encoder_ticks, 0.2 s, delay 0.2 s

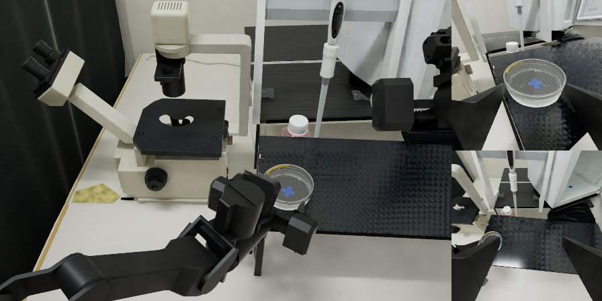R joints 0 84 114 -71 0 -1, 355 -286 396, 75 0 -66, 0 -100 1, 86. L joints -49 110 69 24 -14 -5, 399 -110 166, 79 -54 -29, -56 -83 0, 80. Camera -113 -5 769, 72 -2 -69, -2 -100 0
2045,3007,3347,1236,2048,2041,86,1489,3300,2833,2318,1888,1996,80

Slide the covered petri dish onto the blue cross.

2045,3007,3347,1236,2048,2041,86,1491,3302,2831,2324,1892,2002,75
